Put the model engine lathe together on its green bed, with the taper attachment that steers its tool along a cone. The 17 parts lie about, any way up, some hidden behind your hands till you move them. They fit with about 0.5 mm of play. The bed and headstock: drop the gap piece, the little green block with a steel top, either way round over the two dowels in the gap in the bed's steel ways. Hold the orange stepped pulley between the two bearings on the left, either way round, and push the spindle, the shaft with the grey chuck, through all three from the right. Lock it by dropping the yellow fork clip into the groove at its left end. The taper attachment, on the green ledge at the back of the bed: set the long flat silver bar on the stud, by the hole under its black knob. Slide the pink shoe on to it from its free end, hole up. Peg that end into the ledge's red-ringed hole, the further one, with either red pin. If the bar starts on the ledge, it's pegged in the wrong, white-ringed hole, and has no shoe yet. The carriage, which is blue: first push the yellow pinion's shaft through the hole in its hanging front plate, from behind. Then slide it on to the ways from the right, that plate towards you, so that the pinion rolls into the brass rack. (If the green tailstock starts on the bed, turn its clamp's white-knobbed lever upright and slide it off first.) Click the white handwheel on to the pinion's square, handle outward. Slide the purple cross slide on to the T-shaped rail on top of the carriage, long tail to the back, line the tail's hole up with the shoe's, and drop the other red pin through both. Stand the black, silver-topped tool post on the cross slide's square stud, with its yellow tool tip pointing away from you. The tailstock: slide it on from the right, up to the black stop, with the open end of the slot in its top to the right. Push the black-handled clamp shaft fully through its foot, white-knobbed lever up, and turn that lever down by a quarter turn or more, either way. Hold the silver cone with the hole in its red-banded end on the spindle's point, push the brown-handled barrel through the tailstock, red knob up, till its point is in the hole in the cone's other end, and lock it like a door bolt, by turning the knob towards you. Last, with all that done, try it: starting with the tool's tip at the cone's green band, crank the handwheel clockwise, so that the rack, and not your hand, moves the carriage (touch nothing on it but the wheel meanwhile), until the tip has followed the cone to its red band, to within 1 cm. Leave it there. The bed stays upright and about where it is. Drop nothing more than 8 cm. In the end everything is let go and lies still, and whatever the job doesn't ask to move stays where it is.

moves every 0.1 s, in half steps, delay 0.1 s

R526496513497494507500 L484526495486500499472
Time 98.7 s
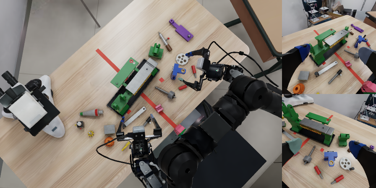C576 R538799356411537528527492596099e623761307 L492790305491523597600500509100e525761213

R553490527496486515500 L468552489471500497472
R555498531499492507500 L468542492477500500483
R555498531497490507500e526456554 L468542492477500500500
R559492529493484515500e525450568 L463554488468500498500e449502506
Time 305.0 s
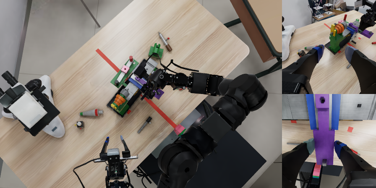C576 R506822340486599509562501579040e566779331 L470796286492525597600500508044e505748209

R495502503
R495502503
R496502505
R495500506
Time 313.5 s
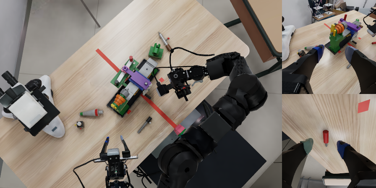C576 R541840345516599506461500592047e583769348 L470796286492525597600500508044e505748209

R516526500500502497492
R512522497
R506520499
R508520499e503514484
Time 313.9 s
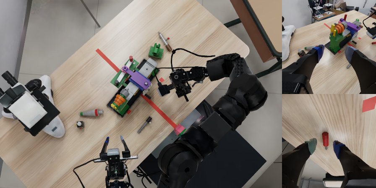C576 R543844345516599506462500592035e584770347 L470796286492525597600500508044e505748209

R506512499e505512484
R505512497
R504514498
R506516499
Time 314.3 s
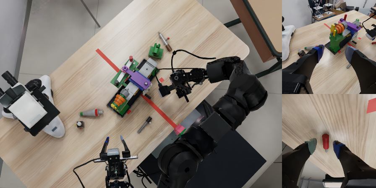C576 R543847345516599506461501592035e584772345 L470796286492525597600500508044e505748209

R506514499
R503508500500500500472
R503504500501500498472
R503502500501498498484
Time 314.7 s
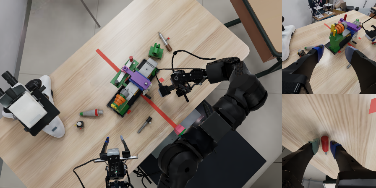C576 R544848346516599506462501592019e584772344 L470796286492525597600500508044e505748209

R501502498500498500493
R503502500500500500493
R503502500500500500494
hold
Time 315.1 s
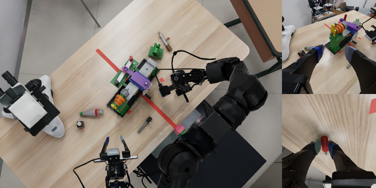C576 R544849346516599506462500592014e584772344 L470796286492525597600500508044e505748209

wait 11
R501502496
R497474497497500503490
R494446498497500507490
R479430507495504522490
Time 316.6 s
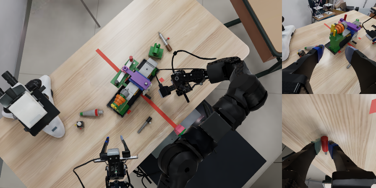C576 R544845344514599505461501592014e586771345 L470796286492525597600500508044e505748209

R466430514494508533490
R461434517493508538490
R459436516491508539490
R456438516491508539490
